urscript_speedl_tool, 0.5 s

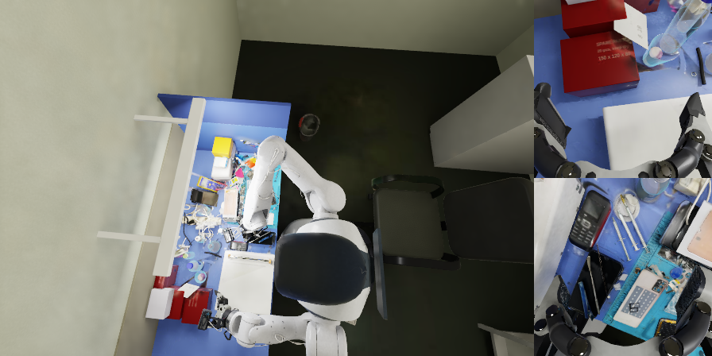R -146 1192 84, -38 91 -16, -39 0 92, 119. L -269 1139 -265, -78 59 18, 24 2 97, 121. Camera 1329, -1 95 30, 100 1 0

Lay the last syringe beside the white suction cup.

halt
